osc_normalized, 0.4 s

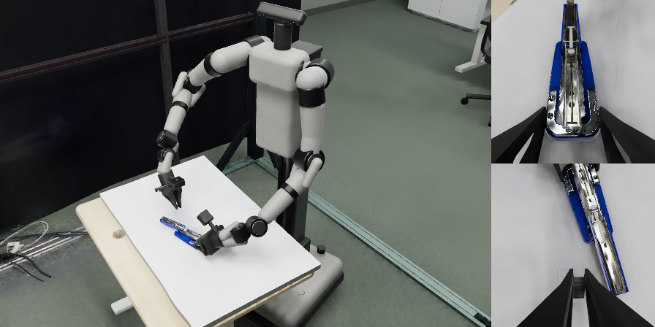R 416 -177 72, 13 54 -83, 96 -27 -2, 12. L 460 -20 17, 0 -82 -57, -100 1 -1, 56. Base. Camera 1396 920 1255, -65 -51 -56, -62 78 0

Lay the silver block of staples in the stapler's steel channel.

[0.044, 0.383, 0.066, 0.116, -0.041, 0.190, 1.00, 0.000, 0.000, 0.000, 0.000, 0.000, 0.000, 0.65, 0.000, 0.000, 0.000]
